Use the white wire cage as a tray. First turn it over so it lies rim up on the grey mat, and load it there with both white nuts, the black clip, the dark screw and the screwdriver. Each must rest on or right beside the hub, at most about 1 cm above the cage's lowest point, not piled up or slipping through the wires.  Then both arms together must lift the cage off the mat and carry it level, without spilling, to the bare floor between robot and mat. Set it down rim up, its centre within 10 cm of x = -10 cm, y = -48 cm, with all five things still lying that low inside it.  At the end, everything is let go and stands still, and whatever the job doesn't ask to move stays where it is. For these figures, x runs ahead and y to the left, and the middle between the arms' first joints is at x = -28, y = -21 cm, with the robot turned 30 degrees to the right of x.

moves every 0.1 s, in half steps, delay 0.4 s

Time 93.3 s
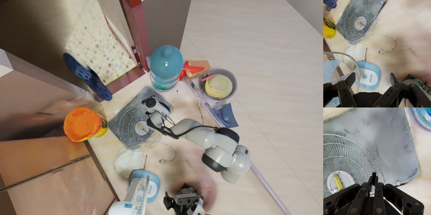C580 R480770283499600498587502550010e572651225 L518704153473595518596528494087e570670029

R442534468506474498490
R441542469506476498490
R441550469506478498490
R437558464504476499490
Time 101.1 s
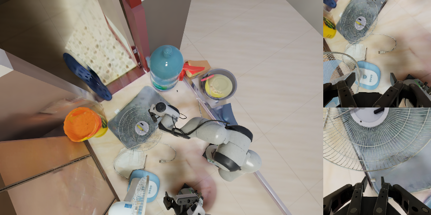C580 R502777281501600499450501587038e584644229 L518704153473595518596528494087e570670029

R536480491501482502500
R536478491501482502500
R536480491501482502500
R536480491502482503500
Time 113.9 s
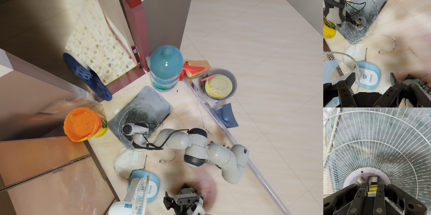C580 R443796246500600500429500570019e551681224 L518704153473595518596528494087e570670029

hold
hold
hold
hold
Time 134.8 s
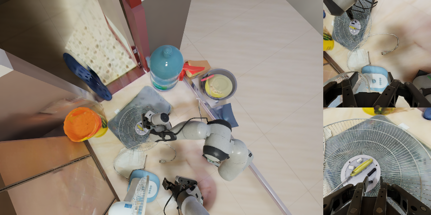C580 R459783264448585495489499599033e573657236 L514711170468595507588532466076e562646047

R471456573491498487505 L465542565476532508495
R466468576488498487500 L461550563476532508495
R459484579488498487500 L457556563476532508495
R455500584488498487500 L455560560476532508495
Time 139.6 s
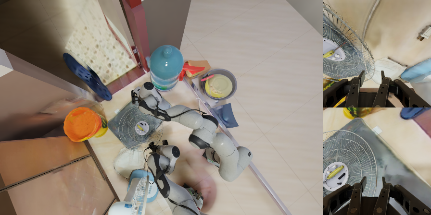C580 R448773302465592481485514598044e564682245 L474769203445583487533507406044e543633132

L502500496
hold
hold
hold
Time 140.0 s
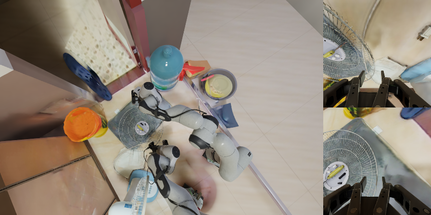C580 R448773302465592481485514598044e564681245 L474770202445583487533506406044e543633131

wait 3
R492520499 L492512496
R485538496 L484524495
R479550495 L475536493
R474558494 L472544496
R470556497 L470550500
R471546501 L476550505
R469536505 L479548508
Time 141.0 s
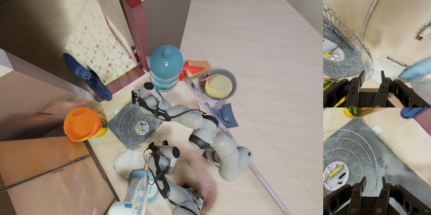C580 R448775301466592481486515598044e564682245 L473770201445582486533506406044e542633131

R469528508 L479544512
R470524510 L478540514
R470526510 L475538516
R471522508 L476532518
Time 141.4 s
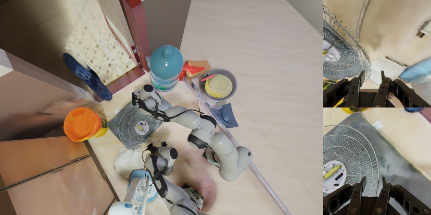C580 R447781299467592481485515598044e563685245 L471774198446583486532505405044e541634133

R473524507 L477532519
R473524507 L477532519
R476520508 L478530521
R477516509 L480528520
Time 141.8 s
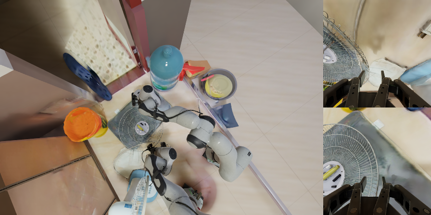C580 R446784299466592481485515598044e562688245 L470776197446583486532505405044e540635135

R477514509 L482524520
R478512511 L482522520
R480510510503502500460 L482522520501498502460
R479510508503502500460 L482522520501498502460
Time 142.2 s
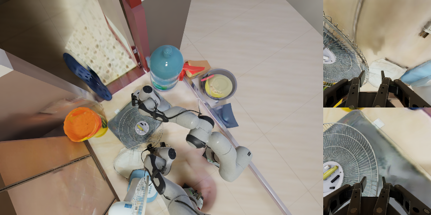C580 R445785299466592481485515598044e561689245 L469778197446583486532505405044e540635136

R481508508503502500460 L486522518501498502460
R484500512501502502476 L491520511501498502473
R487490512501502502488 L495514504500498500488
R490492510501502502488 L499510498500500500493
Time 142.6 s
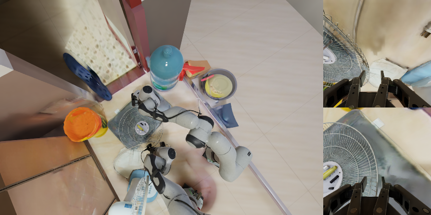C580 R445787298467592481485515598024e561691245 L468778198446583486532505405026e539636137

R493494510503502500489 L500506497499500498493
R494496509 L500506497499500498493
R494496509 L500506497
R494496509 L500506497
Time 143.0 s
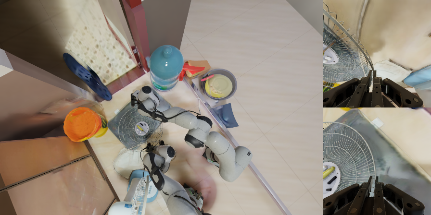C580 R443787299466592480485515598011e560694245 L467780200445583486533506406007e539637139

R497496510 L500506497
R497496510 L502506496
R499496508 L502506496
R499496508 L502504496
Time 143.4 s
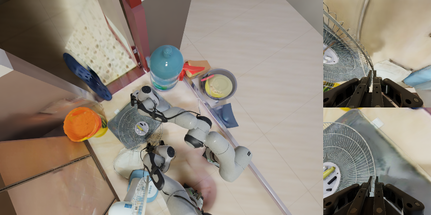C580 R443787299467592480485515598011e560694245 L467780200445583486533506406007e539637140

R499496508 L502504496
R499496508 L502504496
R499496508 L502504496
R499498508 L502504496
R499498508 L502504496
R500498507 L504502495
R499500506 L503502493
R501500504 L503502493
R501500504 L504502492
R501500504 L504502492
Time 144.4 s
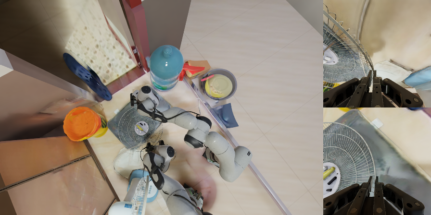C580 R443787299466592481485514598011e560694244 L466780201445583487533506406007e538638140

R501500504 L504502492
R501500504 L504502492
R501500504 L504502492
R501500504 L503502493
R501500504 L503502493
R501494504501500504490 L503498493498500501493
R501488504 L503492493
R499474506501500509490 L504484492499500506493
R499462506501500512490 L504474492500500510493
R504446505502502516490 L506462491499500516493
R510430503501500519490 L507450490500500520493
R526418501500500520490 L511442485499500523492
R538410497500500520490 L518436480499502523493
R555416490497502517490 L526434471500502520492
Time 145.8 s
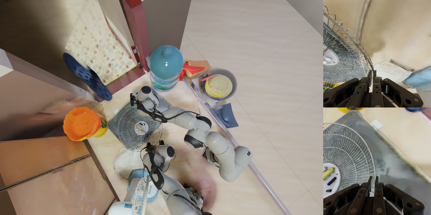C580 R441786299465592483486513598011e560693245 L466780201445583487532507406007e539638140

R569424482498502514490 L535434463498504518492
R582434473497502510490 L545438453498504514492
R590442467496502508490 L550442446498506511492
R597448464496504505490 L556448445500506510492
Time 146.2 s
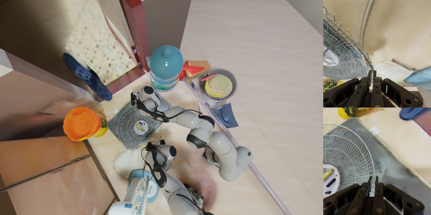C580 R442781302458590486488510599011e563685245 L467778203440580489530509405007e540637140

R603452462496504505490 L559452442500508510492
R611456462497504507490 L564456441500508510492
R619458463499506506490 L569458442500508510492
R600458467499504506490 L556458447500506510492
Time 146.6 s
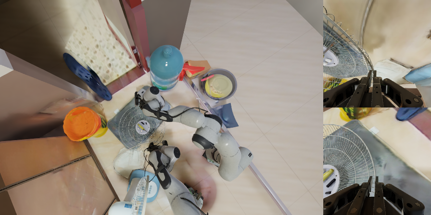C580 R451778301456589487491510599011e569674246 L472776201439579491527509404007e542635136

R603456468501504504490 L555458450501508512492
R604456467500506507490 L554458448501508512492
R597456467500504507490 L550460449501508512492
R606458465502506506490 L554460448501508512492
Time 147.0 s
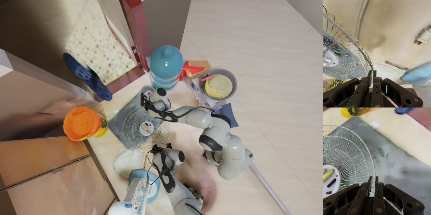C580 R464778298455589488496512599011e576664245 L481775198439579493523509403007e544632131

R613458465501506504490 L558460448501510512492
R610458465502506503490 L554460448501510512492
R615458464502508503490 L557462449501510512492
R619458463504508505490 L557462449502512513492
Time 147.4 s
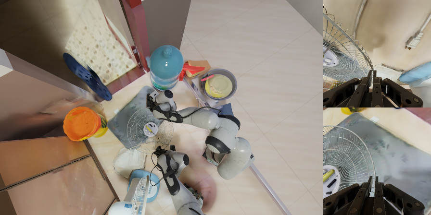C580 R474778296454588489500512599011e582656243 L487775195439579495519509402007e546631127

R616458463504508505490 L555462450504512512492
R621460462505508504490 L558462451504512512492
R623460462504508502490 L558462451504512512492
R617462464504508502490 L553462454504512512492
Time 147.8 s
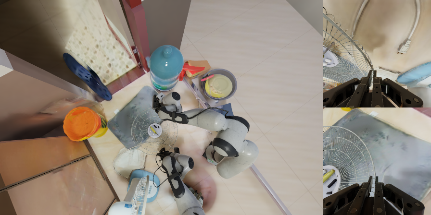C580 R487778294454588491504513599011e588650241 L495775192439579498514508401007e548629123

R620462465506508501490 L553462454504512512492
R622462464506508501490 L553464454504512512492
R613464465506508501490 L547464456504512512492
R616466463506508501490 L550468456505512511492
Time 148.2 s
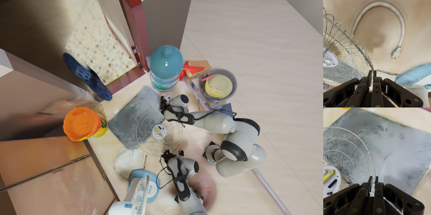C580 R500777291452588493509514599011e595644237 L504775189439579501509508401007e549628119

R619470463506508501490 L552470455505510511492
R604470467507506500490 L542470459505508511492
R607476464507506500490 L543474461507510513492
R609478463508508501490 L545478460507510513492
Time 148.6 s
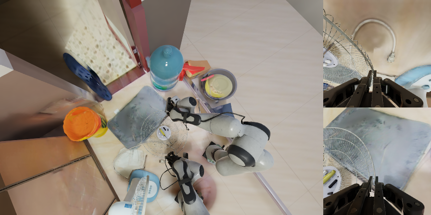C580 R513777288452588494514514598011e600639233 L512775187439579504504508400008e551627115

R613484462508508501490 L547482459505510511492
R619488463507508500490 L548486460505510511492
R613492465507508500490 L543488464507510510492
R600492467507506500490 L537490466507508510492
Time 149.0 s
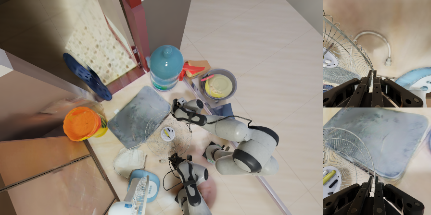C580 R525777285452587496518514597011e604635228 L519776184439579507499508400008e552626112

R582488473507504500490 L523488471507506510492
R565490477508504501490 L515494477508504511492
R556492482508502501490 L508498480508502511492
R548492485508502501490 L503498483508502511492
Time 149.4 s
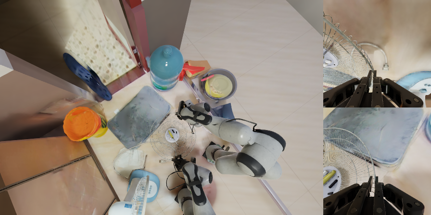C580 R538781282452588498523514596011e606633225 L527778181440579510493508401008e554626112

R545494490510502500490 L499502488508502511492
R541496492510502500490 L496504491507502510492
R540500493508500501490 L496504491507502510492
R536502496507500500490 L495506494507502510492
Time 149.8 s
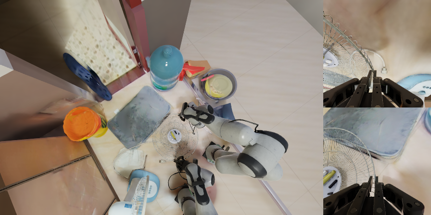C580 R542783280452588499525515596011e607633224 L530780179440579511492508401008e555626113

R535506497507500500490 L494508495507500510492
R532506499507500500490 L492508496506500508492
R529506499507500500490 L492508496506500508492
R527502500507498500490 L493502497506500508492
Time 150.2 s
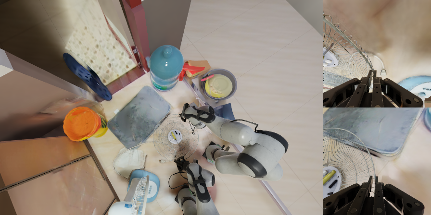C580 R544784279451587500525514596011e607633225 L531782178439578512491508401008e555627115

R526498501508498501490 L493498497506502508492
R526498501508498501490 L493498497506502508492
R526498501507500500490 L493498497506502508492
R526498501507500500490 L493498497507502507492
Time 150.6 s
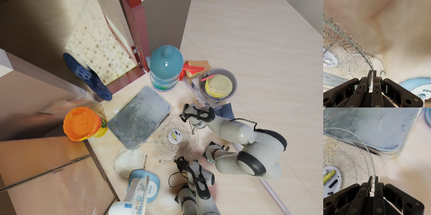C580 R545786279452588500526514596011e607634226 L531784178439578512492508401008e556627118

R526498501507500500490 L493498497507502507492
R526498501507500500490 L496498498505500506492
R526498501507500500490 L496498498505500506492
R526498501507500500490 L496498498505500506492
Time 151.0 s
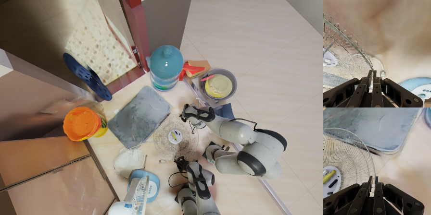C580 R545786279452588500525514596011e607634226 L531784178438578512491508401008e556627118

R526498501507500500490 L496498498504500505492
R526498501507500500490 L496498498
R526498501507500500490 L496498498
R526498501507500500490 L496498498
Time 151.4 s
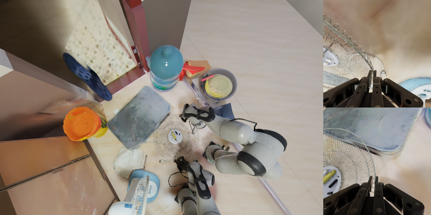C580 R545786279452587500525514596011e607634226 L531784178437577513491510401007e556627118

R526498501507500500490 L496498498
R526498501507500500534 L496498498500500500537
R526498501507500500534 L496498498500498500537
R526498501507500500534 L498498497500498500537
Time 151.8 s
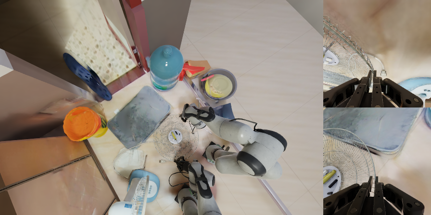C580 R545786279452587500525514596011e607634226 L530784178436576514490510401007e556627118

R518498487502498503521 L500494507502500499525
R511500477500496503508 L503490518503500498513
R506500471497494502500 L504488522
R502500469497494502500 L505490521
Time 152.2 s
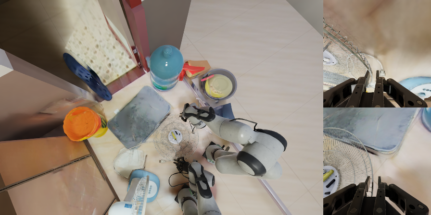C580 R546785282453588504527510596037e607634226 L530785175436575513491509401032e556628119

R499500471 L503490518
R500496480 L504492512
R501492492 L504494505
R502490499 L503496500
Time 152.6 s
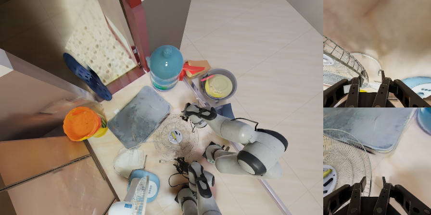C580 R548786281452588504527510596045e608634226 L530784176436575513491509401045e556628119

R502490503 L503498498
R501474502 L503480498
R501460502 L503464498
R492434496502500499514 L496436501500500500514
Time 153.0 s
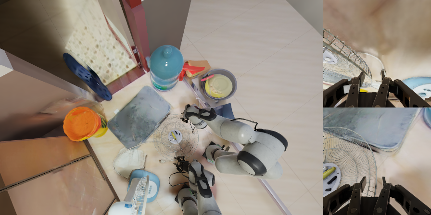C580 R548786278451587502525512596045e608633225 L530784178436575514491510401045e556628119

R484414492500500497514 L491412501500502500514
R473408487499502496532 L480402500501502502532
R464408481499502496519 L473402497501500502520
R468426479499502496527 L471418491501500502527
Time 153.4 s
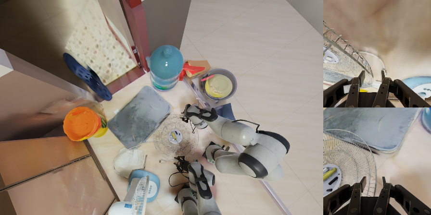C580 R547782279450587503524511596046e608632221 L530781179436576513491510401046e555627114

R472442481498502494513 L476436488500500503515
R483468487498502494509 L484464485498500504509
R493486493496502495500 L492484481
R496498498 L496496481
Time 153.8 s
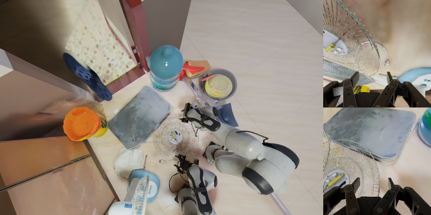C580 R542769278449586503524511596078e609628209 L528768183437576515491512401078e554626100

L496502481495498504500
R497502502 L495502484495498504500
R497502502 L497500485
R495500504 L497500490
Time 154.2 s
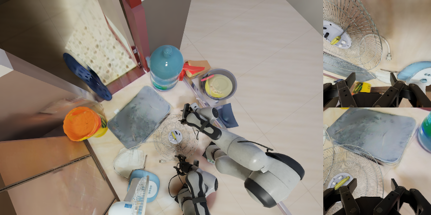C580 R540765277450586503524510596087e610627202 L526763183437576516490513401087e552626091

R495500504 L501498494
R494500505 L503498498
R495500506 L504498499
R495500506 L506498501
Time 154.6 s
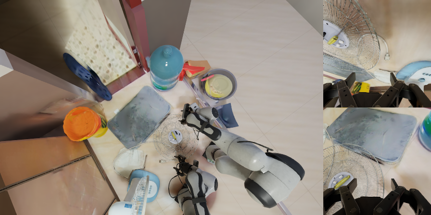C580 R541765276451587503525511596087e610627202 L526764181436576514491511401087e552626091

R495500506 L506498501
R495500506 L504498502
R495502504
R497504502
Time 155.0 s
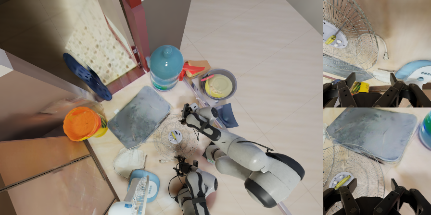C580 R541765276452588502525511596087e610627202 L525764180436576514491510401087e552626091

R498504501
R498504501
R498504501
R498504501
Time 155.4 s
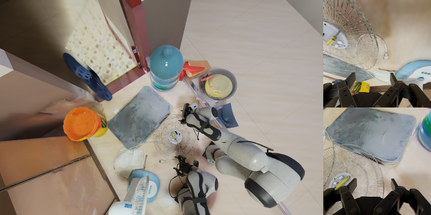C580 R540765277451587503525511596087e610627202 L526763181436576514491510401087e552626091

R498504501
hold
hold
hold
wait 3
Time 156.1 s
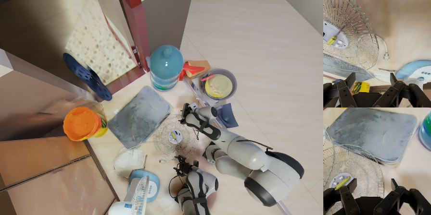C580 R540765277451587502525512596087e610627203 L526763181436576514491510401087e552626091

hold
hold
hold
hold
